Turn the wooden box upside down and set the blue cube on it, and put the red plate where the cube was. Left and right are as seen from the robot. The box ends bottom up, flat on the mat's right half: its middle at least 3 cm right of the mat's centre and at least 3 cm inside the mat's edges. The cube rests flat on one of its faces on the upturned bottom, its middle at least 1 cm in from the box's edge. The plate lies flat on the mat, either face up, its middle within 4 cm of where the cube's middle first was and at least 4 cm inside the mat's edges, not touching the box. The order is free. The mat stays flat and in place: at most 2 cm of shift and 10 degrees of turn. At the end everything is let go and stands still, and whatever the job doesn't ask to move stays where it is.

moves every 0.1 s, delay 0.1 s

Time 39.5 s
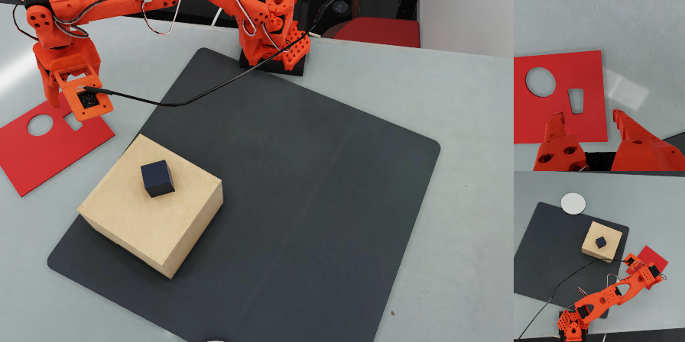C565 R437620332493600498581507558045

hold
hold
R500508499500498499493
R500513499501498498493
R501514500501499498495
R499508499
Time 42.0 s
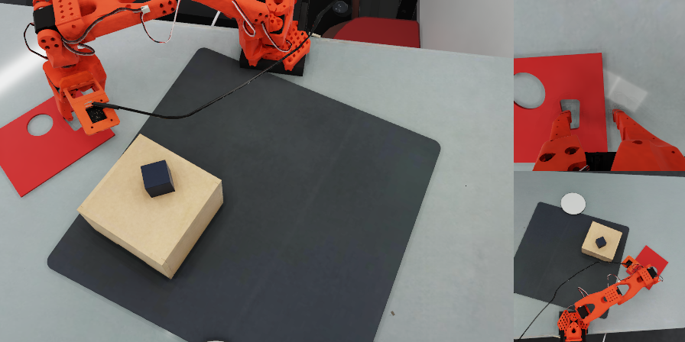C565 R436628332493600498580507560026

R501501500500500499475
R501501501500500499476
R501501500500500499476
hold
hold
hold
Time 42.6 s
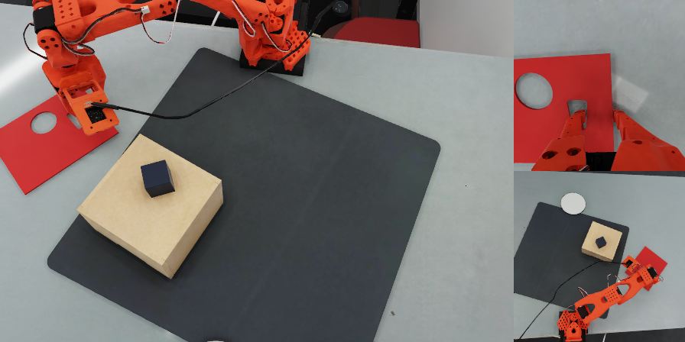C565 R436628332493600498580507560026

hold
R502483499500499501490
R504465498499498503490
R515456493498493505490
R522450487496488510490
R532449485497484509490
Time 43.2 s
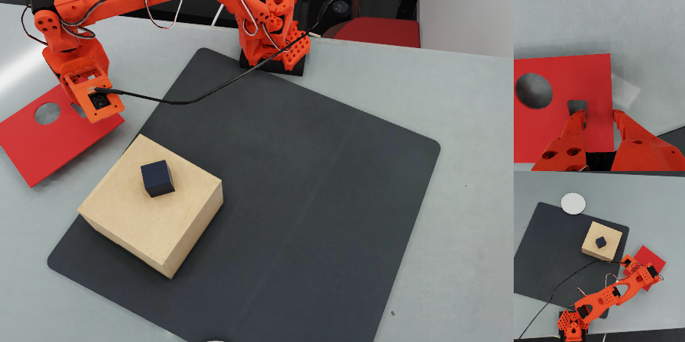C565 R443617331497600499576503565026

R532448485495483511490
R531455484495481510490
R529464484496481508490
R525475482497482506490
R521482481497481505490
